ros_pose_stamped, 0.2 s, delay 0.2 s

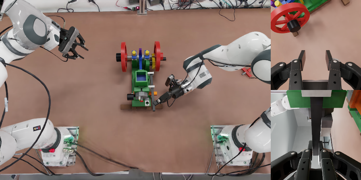R 185 -64 131, -50 87 1, 0 1 -100, 14. L 423 320 300, -1 -42 -91, -86 47 -21, 43. Camera -47 30 1042, 33 2 -94, -1 -100 -3
right_pose: {position: {x: 0.1847, y: -0.0642, z: 0.1307}, orientation: {x: -0.680, y: -0.183, z: 0.183, w: 0.686}}
right_gripper: {position: 0.0138}
left_pose: {position: {x: 0.4228, y: 0.3200, z: 0.3003}, orientation: {x: 0.480, y: -0.850, z: 0.187, w: 0.109}}
left_gripper: {position: 0.0432}

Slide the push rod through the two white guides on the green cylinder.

right_pose: {position: {x: 0.1898, y: -0.0608, z: 0.1307}, orientation: {x: -0.680, y: -0.185, z: 0.181, w: 0.687}}
right_gripper: {position: 0.0000}
left_pose: {position: {x: 0.4228, y: 0.3201, z: 0.3003}, orientation: {x: 0.480, y: -0.850, z: 0.186, w: 0.109}}
left_gripper: {position: 0.0431}
